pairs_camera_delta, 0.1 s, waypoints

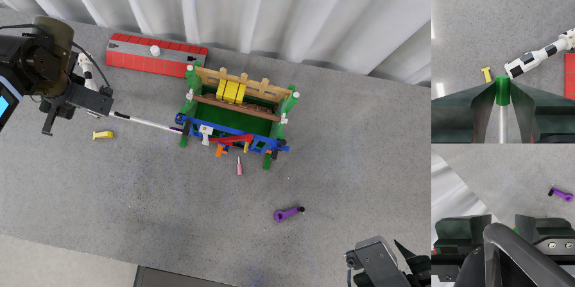R 288 180 484, 23 -44 87, -75 49 45, 36. L -322 -93 633, -25 10 96, 26 -95 17, 17. Camera 768, 1 -21 -98

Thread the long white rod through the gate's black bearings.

R: position x=-1 y=+0 z=+1 rotation rx=+0.1 ry=+0.0 rz=+0.6 grip=+1 | L: position x=+7 y=+1 z=-1 rotation rx=+0.1 ry=+0.0 rz=+0.5 grip=-17
